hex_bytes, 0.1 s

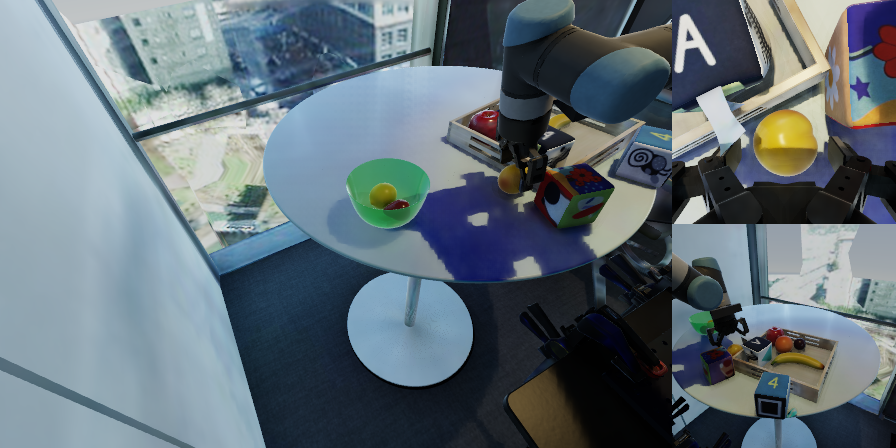R 317 417 514, 23 97 11, 10 9 -99, 76. Camera 463, -7 72 69, 100 9 0

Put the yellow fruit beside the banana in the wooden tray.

80480082D8008008001B5
